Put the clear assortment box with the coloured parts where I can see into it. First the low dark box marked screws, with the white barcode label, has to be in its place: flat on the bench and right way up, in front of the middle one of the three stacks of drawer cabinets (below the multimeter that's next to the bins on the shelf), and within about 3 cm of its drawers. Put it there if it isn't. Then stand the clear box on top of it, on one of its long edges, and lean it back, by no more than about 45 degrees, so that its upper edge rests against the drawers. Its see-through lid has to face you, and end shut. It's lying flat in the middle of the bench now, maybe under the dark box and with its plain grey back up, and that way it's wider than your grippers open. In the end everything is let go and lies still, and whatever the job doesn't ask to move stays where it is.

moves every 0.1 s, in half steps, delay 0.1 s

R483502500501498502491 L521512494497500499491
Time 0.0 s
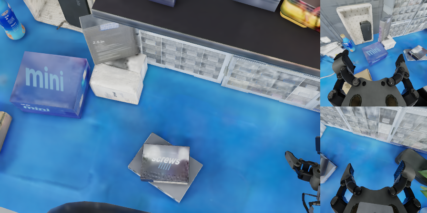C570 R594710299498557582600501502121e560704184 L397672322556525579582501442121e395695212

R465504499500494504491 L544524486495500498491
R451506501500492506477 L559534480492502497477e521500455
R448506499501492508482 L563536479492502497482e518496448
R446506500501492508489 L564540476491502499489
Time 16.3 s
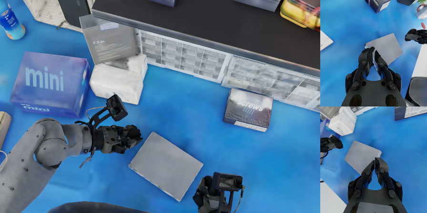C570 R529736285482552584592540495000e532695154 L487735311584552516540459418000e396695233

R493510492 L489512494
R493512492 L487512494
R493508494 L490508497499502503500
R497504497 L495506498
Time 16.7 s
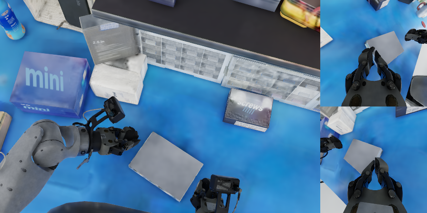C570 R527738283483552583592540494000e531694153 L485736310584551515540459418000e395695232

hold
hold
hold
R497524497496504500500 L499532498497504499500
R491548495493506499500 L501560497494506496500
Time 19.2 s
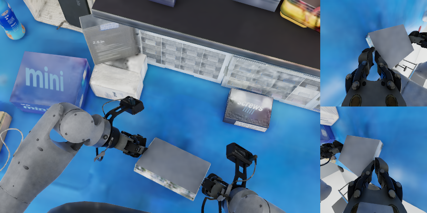C570 R531734283463583543579552468000e545705182 L491737303565575489564438455000e404694246

R510484487469484515500 L544474460466504507500
R511482489468486517500e632440561 L541474464466502507500
R515486490468488517500e610436559 L542476466467500509500
R518488491467490515500 L543476468467500509500e525474552
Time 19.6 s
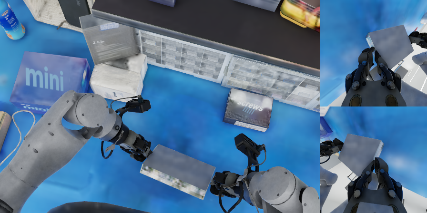C570 R535732281451585520576553462000e579696194 L494735299557578473572437472000e407690256

R516492491467492515500 L541478468465500510500e519466557
R510490492468492517500 L534482473468500511500
R511492491468492517500 L534486471466500512500
R515494494468492517500 L534486471466498512500
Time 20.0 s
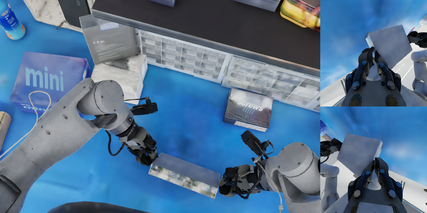C570 R539731280441581498572551453000e592684205 L498734296550575456580440490000e412684266

R515496494467492520500 L534488473468498513500
R515498494466492518500 L534490473468500513500
R510502498471494514500 L531496476470500510500
R505504502477496512500 L526502483476500510500
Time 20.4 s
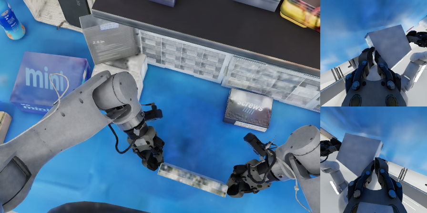C570 R544733277433570476568547444000e598672216 L502733292544567441586449506000e417677275

R498504505483496511500 L520504485481500507500
R491498506490496508500 L519500488489500504500
R488498507495496504500 L518500491494502500500
R483500507496498506500 L520502490494502500500e522484511
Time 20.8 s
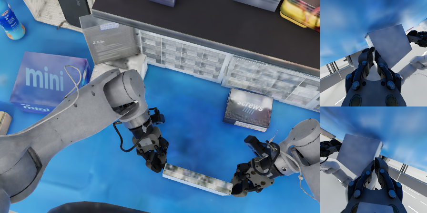C570 R546736277430564468567543440000e598665226 L504735290541563434589455513000e424672279

R479500506495498509500 L519502488494500500500
R478500505495498509500 L519502488494502500500
R479498506498498505500 L521498487495502498500
R480496504 L523492487496502495500e513490506
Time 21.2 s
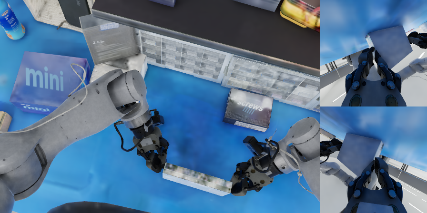C570 R546737277429561466566542438000e596664229 L503738291540562433590459515000e427670281

R479496502e494494511 L522490485498502494500e509490505
R481496501e494494511 L518490486
R483496500 L516490487
R483496500 L516490487
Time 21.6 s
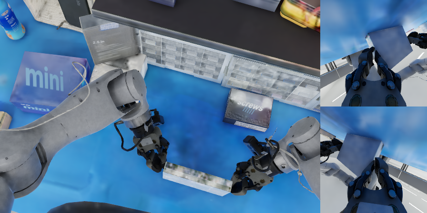C570 R546737278429561466566542438000e596662230 L504738291540562432590459515000e427669281

R483496500 L516490487
R483496500 L516490487
R483496500 L516490487
R483496500 L516490487
R483496500 L516490487
R483496500 L516490487
R483496500 L516490487
R498496501 L503494497500502496500
R513494499 L491496504502502495500
R519496499e500476517 L484500509
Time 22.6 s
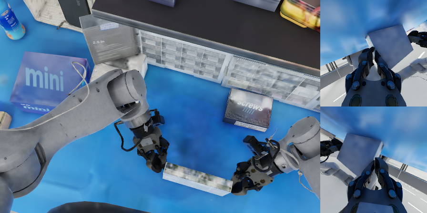C570 R546737278428560465566543439000e596662230 L503737290540562432589457514000e426669282

R523496499514500497500e525466488 L480500510513500495500
R523496497529498491500 L483496505524502490500e431484506
R515490494519500494500 L488496498517502493500e451482507
R509494496521500494500 L492500497519502494500
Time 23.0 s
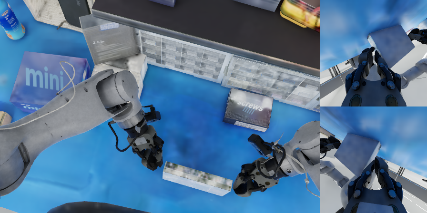C570 R549737277430566472568548445000e601657227 L500737292543566439587451509000e417667282

R503498501533500491500 L499500498530502490500
R503494497537500491500 L498498494534502488500
R504494494536500492500 L499498492534502488500
R504494494535500490500 L500500494534502488500
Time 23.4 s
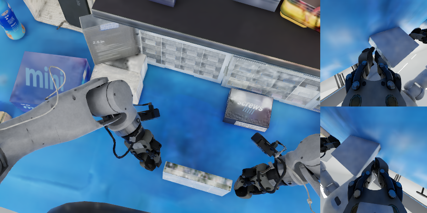C570 R550737278435575488572555457000e606653218 L500737293548575455584445497000e407666280

R502496495535500490500 L501500491534502488500
R500496496536500492500 L501498491533502487500
R501496493533500491500 L501498491533502487500
R503496492533500491500 L500500494534502488500
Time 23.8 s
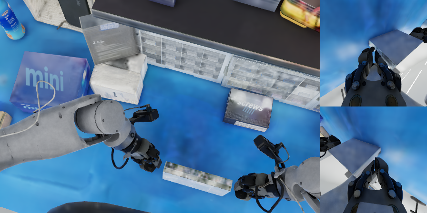C570 R550737278441580509576559473000e611651206 L500737293554580475578441481000e397666276

R502498495535500490500 L499500492534502488500
R501500493535500490500 L499500492534502488500
R500500489533498491500 L497502488534502488500
R502500488533500491500 L499500487534502488500e469514465
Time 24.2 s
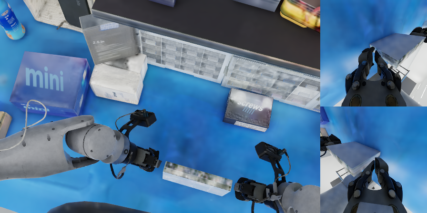C570 R550736279447579531581558490000e613648197 L500737294561579497573442464000e389667271

R501500491533500491500 L499502487532502489500e471514464
R500502489533500491500 L503500490532502487500
R500502489533500491500 L499500492532502487500
R500502489533500491500 L497502488532502489500
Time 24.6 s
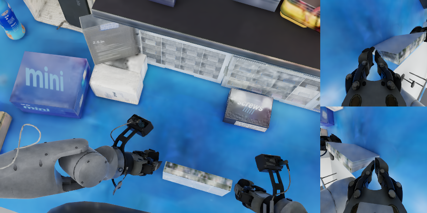C570 R550736279453572551585552505000e613647189 L500736294568572516568447449000e383669265

R501502491533500491500 L497504488532502489500
R500504489531500492500 L499504487532502489500
R500504489531500492500 L498504490532502489500
R498504490532500489500 L500504489534502488500
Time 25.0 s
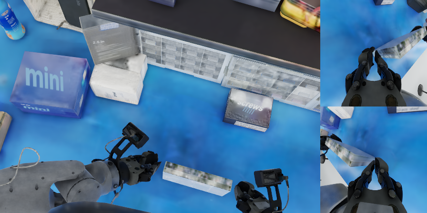C570 R551735279457559569588543518000e613647186 L500736294574559533563457435000e380670261

R499506492532500489500 L498504490532500489500e494522470
R497506493531498492500 L497508488530500490500e498524468
R499506492533500491500 L501504491532502487500
R500508494532500489500 L499506492532502489500
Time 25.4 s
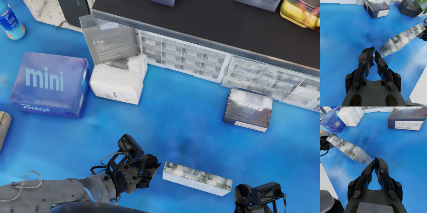C570 R551734279461542582591530528000e612650187 L500735294579542545559470425000e379674256

R496510491530498490500e490538506 L499506492532500489500
R494506496533498491500e488544507 L501506493534500488500
R494508496533500491500 L505508491533500491500
R490508497533500491500 L505506491533500491500
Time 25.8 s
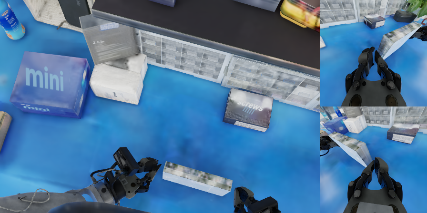C570 R550734278463522590593514535000e610657189 L501734293582521553557486419000e382678253

R488506498535500490500 L507504491534502488500
R490506497519500494500 L503508492519502494500
R495508498 L500508496e503510486
Le497506488
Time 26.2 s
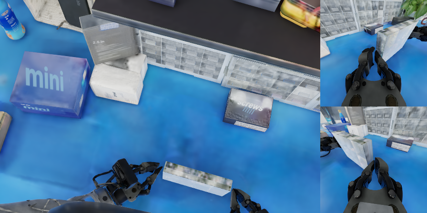C570 R549735278463507593593503537000e608665192 L502735292583507555555498417000e385682251

hold
hold
L503500497
L501500497
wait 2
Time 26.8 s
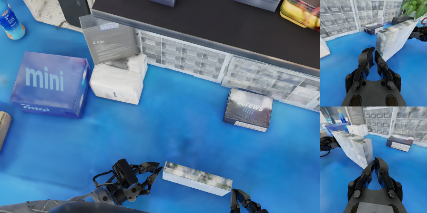C570 R549735278463507593593503537000e608665192 L502735292583507555555497417000e385683250

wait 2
R493504499 L507504495
R483508500 L517506489
R476506503 L522506489
R476502503 L520504492
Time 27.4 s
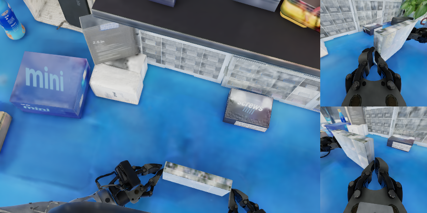C570 R547735278464507593593503536000e607666193 L504735291583507555555497417000e387684249

R480502504 L517504493
R477502501 L515506490
R474490493498496505500 L512494482
R471478488498494505500 L509482475
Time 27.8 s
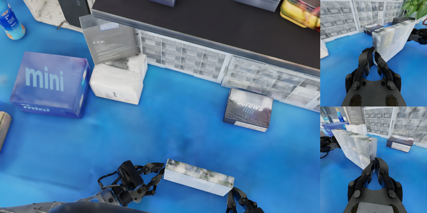C570 R547735279466507594594501534000e607666193 L505735292582506557557499418000e388685249

R473456487500494504500 L512460476
R476436495503494503500 L516440481
R478452498503494503500 L517454484
R476474499502494506500 L516474485
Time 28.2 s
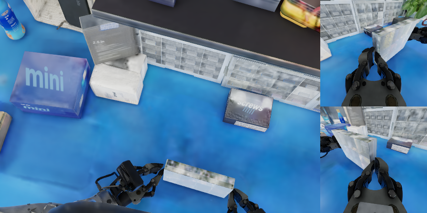C570 R547730278466509594594502534000e609662191 L504730291582509557557499418000e385682250

R473484498502494506500 L516486485
R473486498502494506500 L516486485
R474486500502494506500 L516488485
R474486500502494506500 L516488485
R474486500502494506500 L516488487
R473486498502494506500 L516488485
R473486498502494506500 L516488485
R473486498502494506500 L516488485
R473486498502494506500 L516488485
R475486497502494506500 L516488485
R490482513500496504500 L532482500497504497500
R504476526496496506500 L546476514495504498500
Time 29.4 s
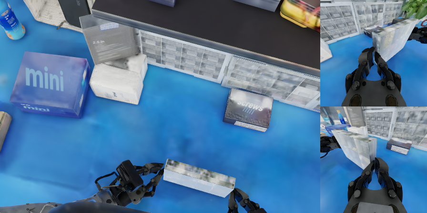C570 R547729278466509594594502534000e609661190 L505729291582509557557498418000e385682251

R519466542497496508500 L562464527492504497500
R525466546495496509500 L569462532490506497500
R521468541496496506500 L564462524494506496500
R521468541498496505500 L564464524494506496500
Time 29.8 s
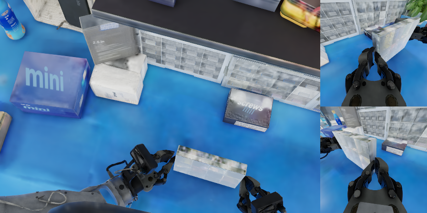C570 R555726286466514593594507533000e611657189 L513726299581515557558495419000e390683255

R524470544496494506500 L568470529491506499500
R519470542496494506500 L564468526495506498500
R519470542496496506500 L564466524494506496500e543512515
R522470545494496507500 L569468526490506497500e547512515
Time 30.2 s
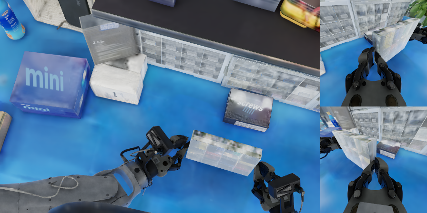C570 R564723294467518593594510532000e612653189 L522723308580519556559492419000e397684260

R517470543496494506500 L564466524492506497500
R515470543496494506500 L564468524493506499500
R519474548494496507500 L568472529493506499500
R514472544498496505500 L564470524495506498500
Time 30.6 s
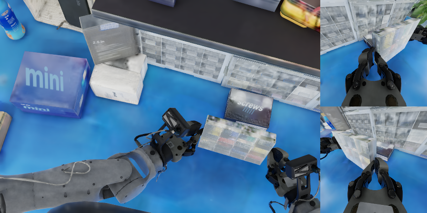C570 R573720303467523592594515530000e612651190 L531720316580524555559488420000e405684264

R507478549497494503500 L558474531493506499500
R504484559494492507500 L559480539491506499500
R499480556496494506500e495520526 L555476534495504498500e554498515
R494486559496494506500e492526529 L551482535493504499500e552496511
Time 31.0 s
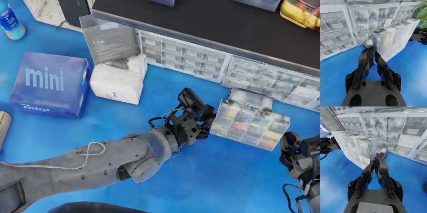C570 R582718313468527591594517528000e612652194 L539718326580528554559484421000e415683269

R491494562493494509500 L551490542491506499500
R485494558494494507500 L548486539493506499500
R481494559496492506500 L544488538493506499500
R477498561497492508500 L543492537493506499500
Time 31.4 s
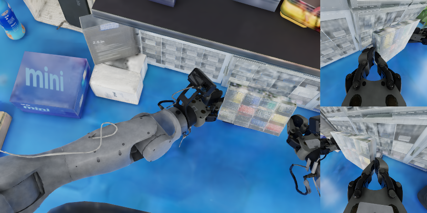C570 R587718324469532589594521526000e610656200 L545718337579533552559480422000e424681272

R474496558499492507500 L539490534496504500500
R467494541498492505500 L536488515497504499500
R466492533500492504500 L535488507499506496500
R465492531501492504500 L536488503499508496500
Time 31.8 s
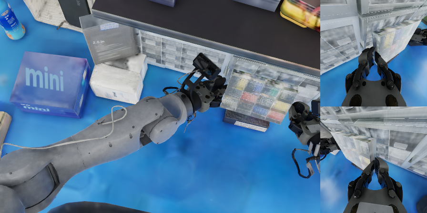C570 R590720333469535588594523524000e608659208 L548720347578536551560479423000e432678274

R463492530502492506500 L535486501499506496500
R461492527502490506500 L535484497500506496500
R459492516502490506500 L533484487500508496500
R455494512501492504500 L533488480500508496500
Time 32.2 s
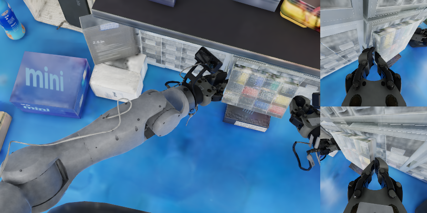C570 R591720337469535588594523524000e607660211 L549720351578537551561478424000e436676275

R454500508501492504500 L532492478500508496500
R454504508502490506500 L534496478500508496500
R454506508502490506500 L534496478500508496500
R454506508501490504500 L533494476500508496500
